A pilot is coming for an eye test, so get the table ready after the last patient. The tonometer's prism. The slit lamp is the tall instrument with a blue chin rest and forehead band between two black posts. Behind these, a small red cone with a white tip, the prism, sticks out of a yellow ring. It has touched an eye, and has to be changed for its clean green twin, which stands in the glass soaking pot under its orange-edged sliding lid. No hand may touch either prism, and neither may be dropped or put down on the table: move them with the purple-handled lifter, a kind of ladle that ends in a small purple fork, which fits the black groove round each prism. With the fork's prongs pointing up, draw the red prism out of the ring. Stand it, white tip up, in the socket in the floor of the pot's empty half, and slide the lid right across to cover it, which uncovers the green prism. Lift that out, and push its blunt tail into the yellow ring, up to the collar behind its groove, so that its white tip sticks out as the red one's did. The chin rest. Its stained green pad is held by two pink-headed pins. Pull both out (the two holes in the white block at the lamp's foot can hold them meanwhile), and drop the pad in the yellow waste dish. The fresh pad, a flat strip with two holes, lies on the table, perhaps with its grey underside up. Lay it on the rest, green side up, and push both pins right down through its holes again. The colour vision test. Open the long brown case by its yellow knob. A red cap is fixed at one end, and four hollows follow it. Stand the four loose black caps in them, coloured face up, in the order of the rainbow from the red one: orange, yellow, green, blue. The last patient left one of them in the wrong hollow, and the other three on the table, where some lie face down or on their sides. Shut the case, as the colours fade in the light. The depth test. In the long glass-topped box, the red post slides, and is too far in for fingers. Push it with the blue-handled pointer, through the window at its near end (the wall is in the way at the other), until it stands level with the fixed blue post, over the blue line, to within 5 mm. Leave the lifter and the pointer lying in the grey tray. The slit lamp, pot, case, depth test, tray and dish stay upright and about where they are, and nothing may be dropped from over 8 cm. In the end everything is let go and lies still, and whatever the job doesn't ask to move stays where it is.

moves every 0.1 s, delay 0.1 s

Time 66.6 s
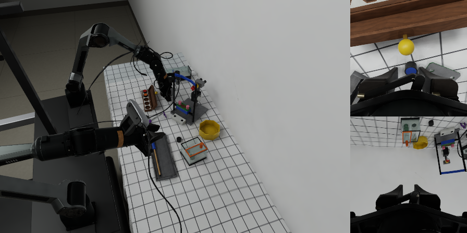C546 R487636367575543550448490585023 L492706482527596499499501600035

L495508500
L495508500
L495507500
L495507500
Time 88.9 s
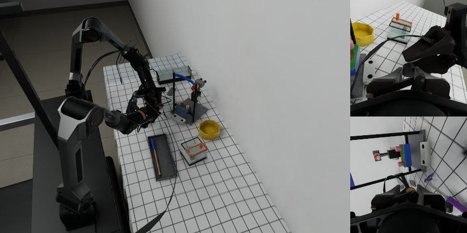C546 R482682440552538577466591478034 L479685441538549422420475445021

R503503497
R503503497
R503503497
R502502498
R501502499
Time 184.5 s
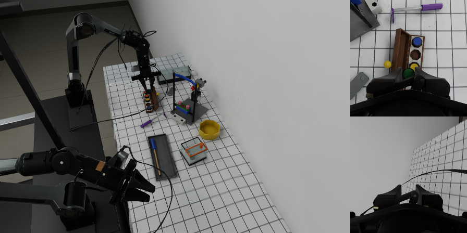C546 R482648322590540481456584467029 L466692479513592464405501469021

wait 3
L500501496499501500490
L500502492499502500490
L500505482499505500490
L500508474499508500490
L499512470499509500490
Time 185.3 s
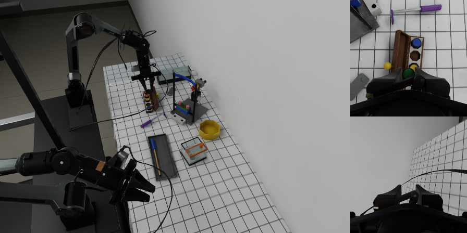C546 R482648322590540481456584467029 L466692477512592464404501471021

L498515470499508501490
L498518478499506501490
L498519484499504501490
L498519491
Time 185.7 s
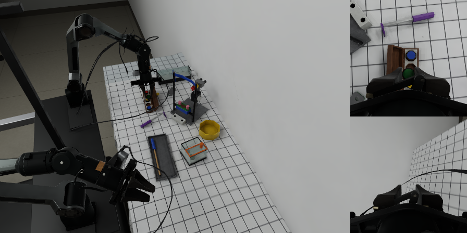C546 R482648322590540481456584467029 L466695470509592463402501478021

L498519494
L498516495
L499514496
L498510496
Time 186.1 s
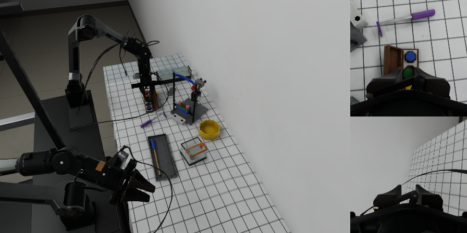C546 R482648322590540481456584467029 L466698469509592463402501479021

L498509496
L498508496
L498507496
L498507496
L498507496
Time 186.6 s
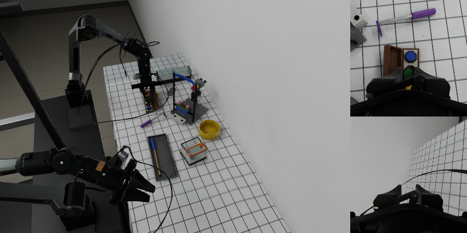C546 R482648322590540481456584467029 L466699469509592462402501479021

L498506496
L499504497
L500502499
hold
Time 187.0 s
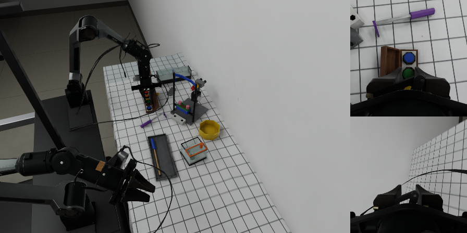C546 R482648322590540481456584467029 L465700468508592462402500480021

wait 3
L500501500
L500503500
L500504500
L499505500
L499504499
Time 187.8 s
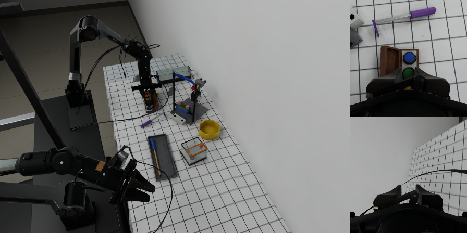C546 R482648322590540481456584467029 L465701468508592462402500480021

L500503498
L500502497
L500503497
L500504497
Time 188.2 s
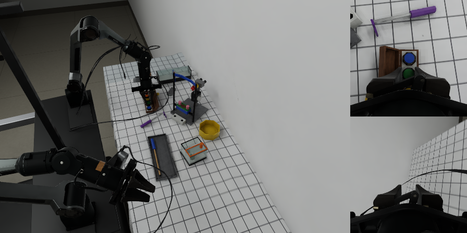C546 R482648322590540481456584467029 L465702467508592462402500480021

L500504499
L500504500
L500502500
hold
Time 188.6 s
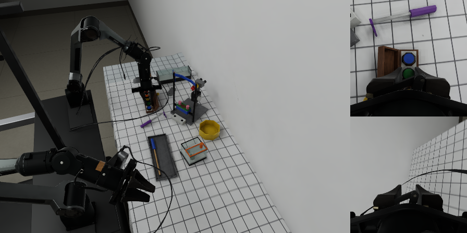C546 R482648322590540481456584467029 L465703467508592462402500480021

hold
hold
L500501500500500500514
L500501500500500500506
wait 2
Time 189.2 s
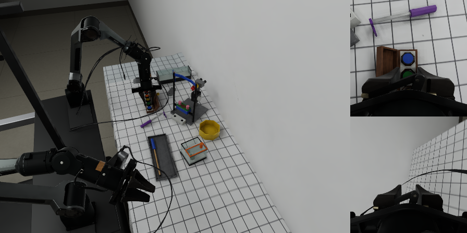C546 R482648322590540481456584467029 L465703467508592462402500480028

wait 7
L500498500
L500495501
L499487502
L499480504
L500472506502503498500
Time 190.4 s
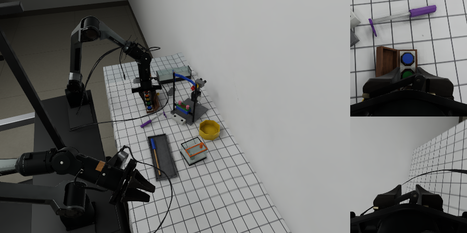C546 R482648322590540481456584467029 L465703467507592462402500481027

L502468508503505496500
L503472509506513493500
L504477510509520491500
L506482510512527488500
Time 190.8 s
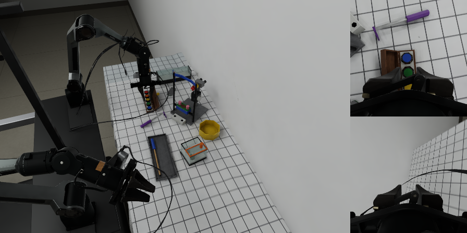C546 R482648322590540481456584467029 L465696468508593464401504489027

L507483510514531487500
L509483509514534486500
L511481510515535486500
L513480511516536485500
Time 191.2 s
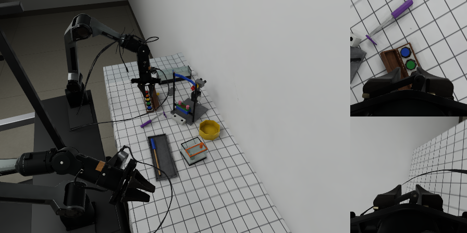C546 R482648322590540481456584467029 L466693471508596474404515523027

L514479511517536485500
L515479511518538485500
L517478511519538485500
L519480511519538486500
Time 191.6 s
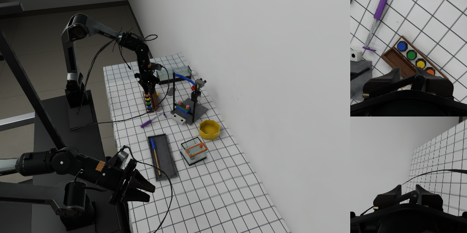C546 R482648322590540481456584467029 L468689474512598485424519562027

L519481511519538487500
L519484509518535489500
L519486508517532490500
L517489506514526492500
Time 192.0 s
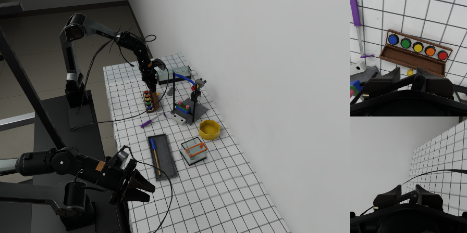C546 R482648322590540481456584467029 L472687476518598496457511590027

L516490505511521493500
L513491504508514494500
L511492503506510495500
L509493502503505496500
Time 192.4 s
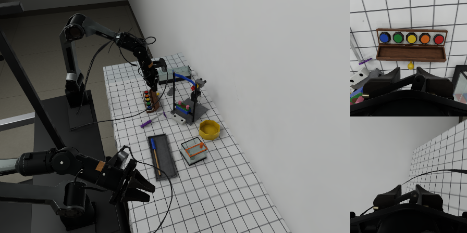C546 R482648322590540481456584467029 L474686478522598502478503598027

L508493502502503497500
L507493502501501497500
L507493502501500497500
L507493502501500497500
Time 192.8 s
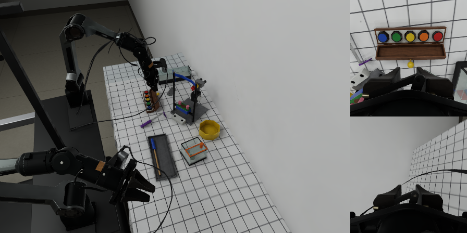C546 R482648322590540481456584467029 L475686478523597503482502598027

L506494502
L504496501
L502498501
hold
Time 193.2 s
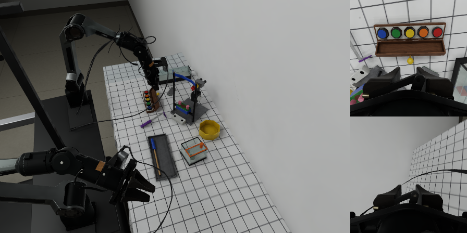C546 R482648322590540481456584467029 L476685478524597503482501598027

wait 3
L500502501
L500506502
L501514502
L501522503
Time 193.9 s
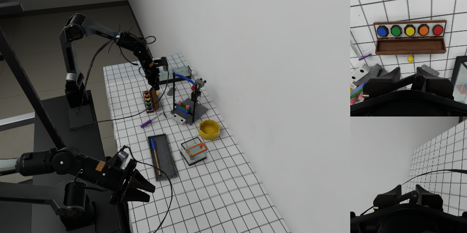C546 R482648322590540481456584467029 L478685478526596503482501598027

L499529503
L497530503
L497526502
L497522502
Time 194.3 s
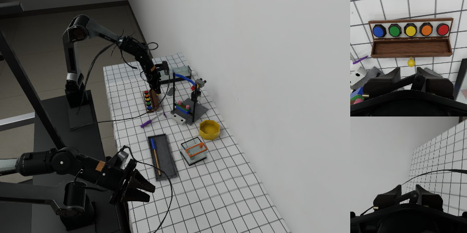C546 R482648322590540481456584467029 L479691478527596503483502598027

L497517502
L496514502
L495510502
L494508502
